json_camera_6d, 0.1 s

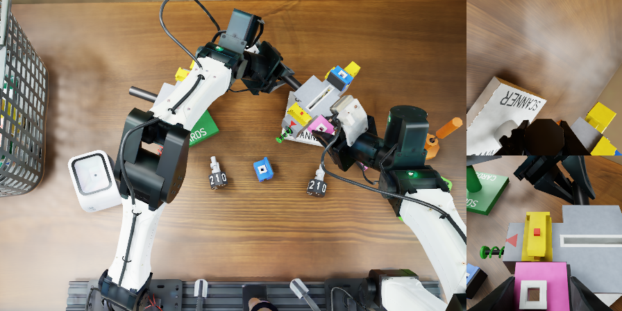R 188 -57 813, -58 -41 70, 71 -67 20, 40. L 121 -186 911, 72 0 69, 51 -68 -53, 20. Camera 906, -1 -30 -95
{"right": {"position": [0.188, -0.057, 0.813], "rotation": [-0.389, -0.620, -0.681, 0.714, -0.670, 0.202], "gripper": 0.040}, "left": {"position": [0.121, -0.186, 0.911], "rotation": [-0.469, -0.735, 0.489, 0.512, -0.678, -0.527], "gripper": 0.020}}

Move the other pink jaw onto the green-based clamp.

{"right": {"position": [0.188, -0.056, 0.811], "rotation": [-0.391, -0.615, -0.685, 0.712, -0.674, 0.199], "gripper": 0.036}, "left": {"position": [0.121, -0.186, 0.911], "rotation": [-0.469, -0.736, 0.489, 0.512, -0.677, -0.528], "gripper": 0.014}}
